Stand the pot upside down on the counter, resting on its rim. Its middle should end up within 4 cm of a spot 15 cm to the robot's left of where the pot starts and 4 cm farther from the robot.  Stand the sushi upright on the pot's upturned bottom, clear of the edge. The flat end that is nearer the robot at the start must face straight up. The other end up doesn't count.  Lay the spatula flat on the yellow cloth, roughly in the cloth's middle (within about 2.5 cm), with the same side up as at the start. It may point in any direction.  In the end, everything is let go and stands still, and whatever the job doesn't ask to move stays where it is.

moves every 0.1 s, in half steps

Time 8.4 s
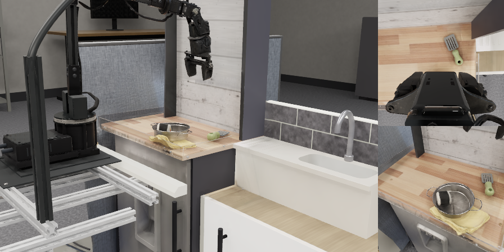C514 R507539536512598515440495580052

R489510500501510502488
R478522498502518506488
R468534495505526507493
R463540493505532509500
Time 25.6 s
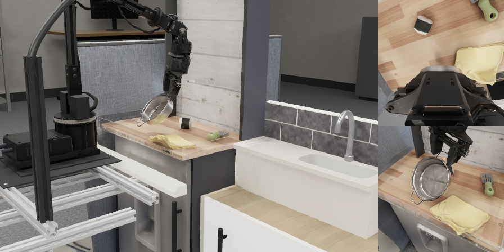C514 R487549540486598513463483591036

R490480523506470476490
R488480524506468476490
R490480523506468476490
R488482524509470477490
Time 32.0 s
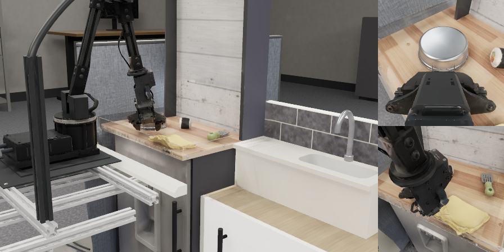C514 R472573550498559581400499499043

R533430485490508497500
R554440479478514500500
R567466479474516499500
R567492479472516500500
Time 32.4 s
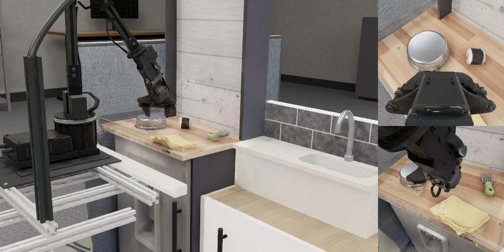C514 R480565545503572569400496509043

R562504478470516505500
R561504479468518506500
R559506480468518506500
R555506481469516508500
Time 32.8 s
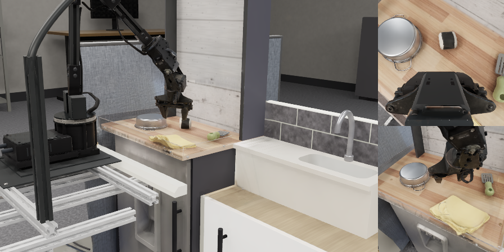C514 R492566540506587549403494523043

R556506479469516508500
R556506479469516508500
R556506479469516508500
R553506482471514509500
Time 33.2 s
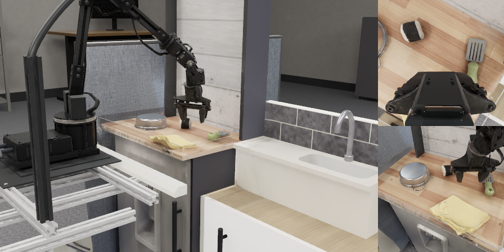C514 R503567536508595529407497535043

R532504488481508507500
R526504490485508506500
R527504487483508506500
R528504489485508506500
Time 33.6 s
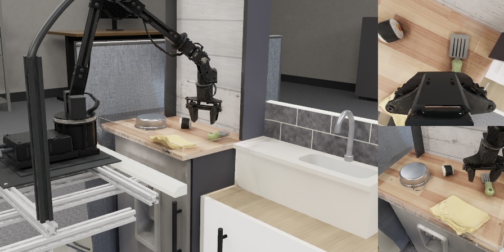C514 R511568533505599514410498543043

R522506490485508506500
R512502493491504504500
R510502494493502503500
R510500494493504503500
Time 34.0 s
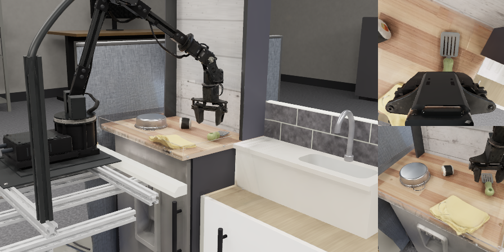C514 R514568532504600507411500545043

R513502495493506503500
R512502493491504504500
R514502492491504504500
R509502495494504502500
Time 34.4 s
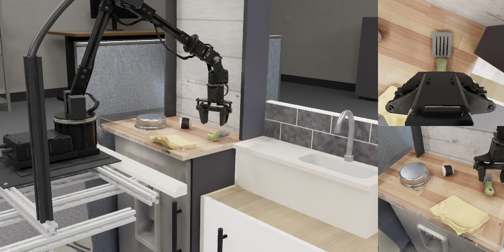C514 R516568531502600502412501548043

R503502497
hold
hold
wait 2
R497514499
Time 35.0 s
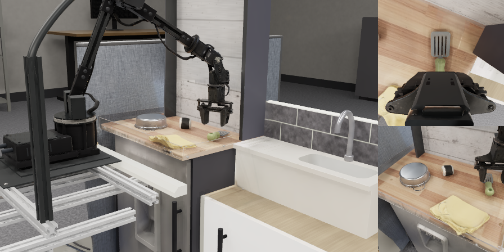C514 R517569530502600502413501549043

R496526500
R496528500
R497520499
R497518499
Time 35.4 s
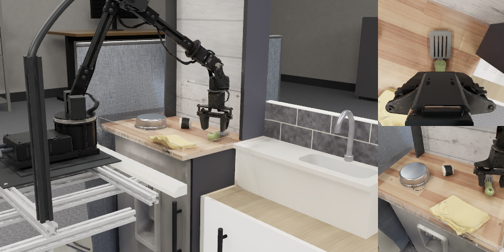C514 R517572530501600501413501549043

R498518501
R496518501
R496518501
R497518503
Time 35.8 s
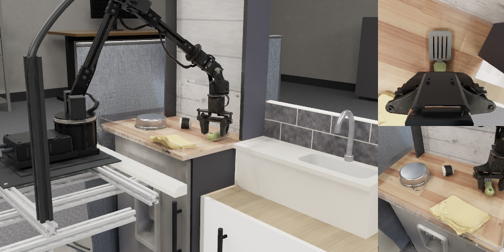C514 R517575530502600501413501549043

R497514503
R498510501
R499504503
R499502503
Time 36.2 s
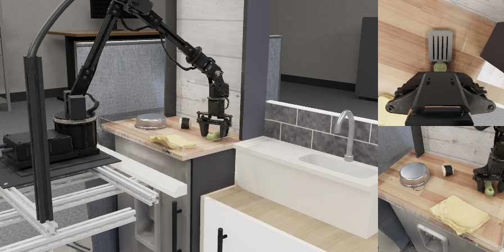C514 R516577530501600501413501549043

R497502503
hold
hold
hold
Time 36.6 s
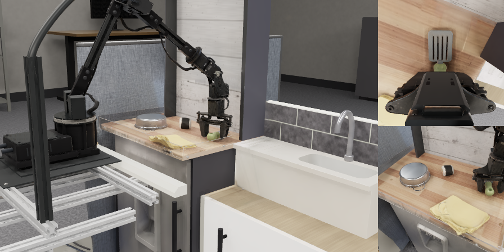C514 R517577530502600501413501549043

hold
R500500500501500502460
R500500500500500500460
R500500500500500500473
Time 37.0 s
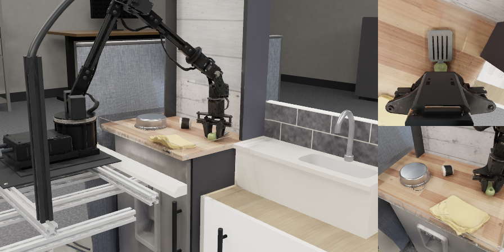C514 R516577530501600501413501549021

R500500500500500500480
R500500500498500501480
R500500500500500500480
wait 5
R503464503
R508424503
R486420490500488500490
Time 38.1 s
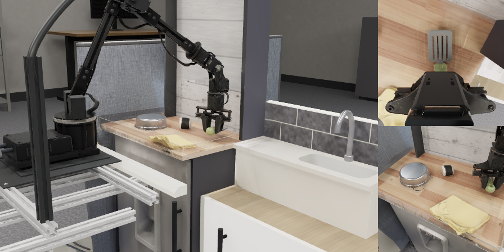C514 R515574530498600500413498549021

R468422482502476495490
R452456475501466497490
R447484473500462500490
R444496472498462501490
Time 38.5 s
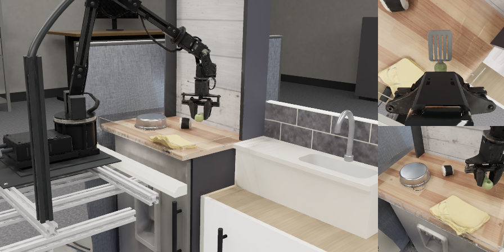C514 R507564526499600500404499528021

R447496473500464500490
R449496472501464497490
R446498471501464497490
R454514475501468497490
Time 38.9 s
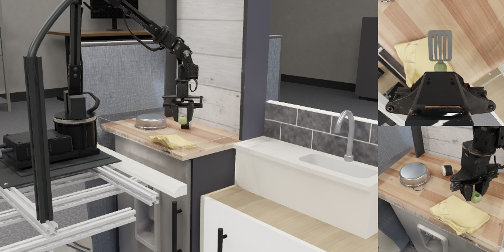C514 R496564521499600500400499500021

R467526481501478497490
R472530483498484501490
R486514490500490500490
R497514497
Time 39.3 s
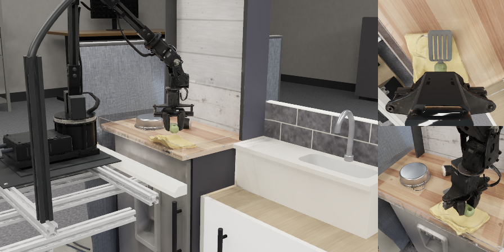C514 R491569518500600500401500486021

R501518497
R499520496
R499520496
R497518497
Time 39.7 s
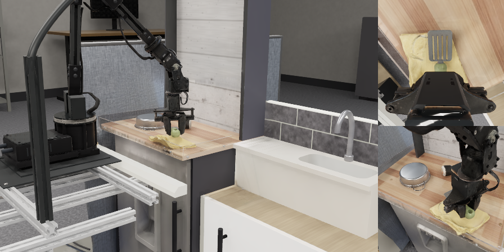C514 R491572518502600500401502485021

R497516497
R497516497
R499516498
R499510498
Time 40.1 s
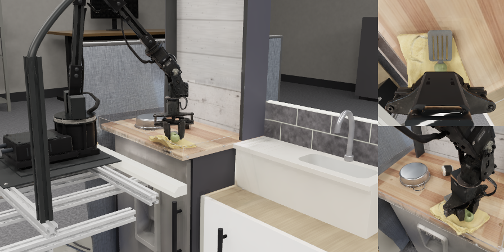C514 R491575518502600500401502486021

R499506498
hold
hold
hold
hold
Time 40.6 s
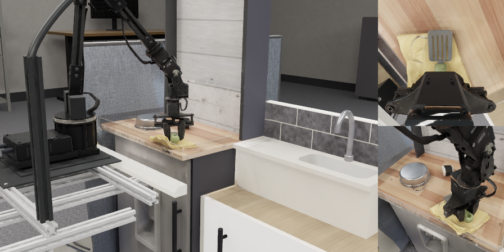C514 R491575518502600500401502485021

R499500498500500500524
R497500499501500502524
R500500500500502500518
hold
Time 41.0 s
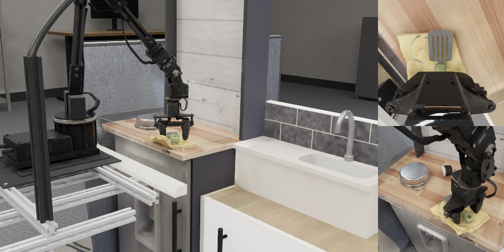C514 R491575518501600501401502486044

hold
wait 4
R503464503
R507428506
R509432522506514493500
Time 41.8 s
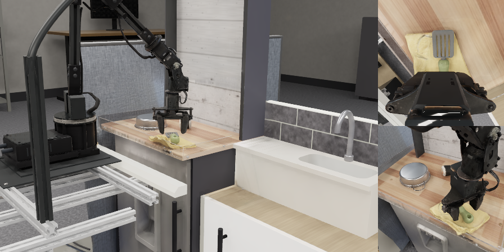C514 R489571517498600500401498487044

R512450538513528484500
R500478539513530484500
R497494537513530484500
R500498534514530486500
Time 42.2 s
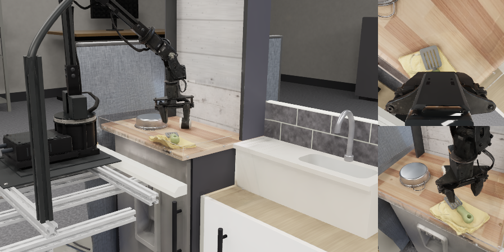C514 R492565524511599507402510515044

R499500532514530486500
R502496533514530486500
R500496534514530486500
R499498532513530484500
